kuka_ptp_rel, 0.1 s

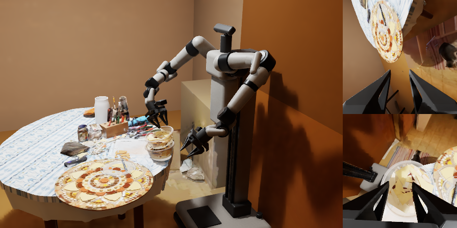R joints -37 36 -53 -112 7 27 -68, 366 61 179, -30 61 -73, 93 36 -7, 49. L joints -19 107 -46 -112 -21 -20 5, 377 401 181, 64 -30 -71, -64 30 -70, 40. Camera 922 1696 870, -33 -88 -34, -94 35 0

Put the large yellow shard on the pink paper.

R: PTP_REL {A1 0.10, A2 -0.20, A3 -0.19, A4 0.02, A5 -0.14, A6 0.05, A7 0.19}
R: GRIP(49.9)
L: GRIP(40.3)
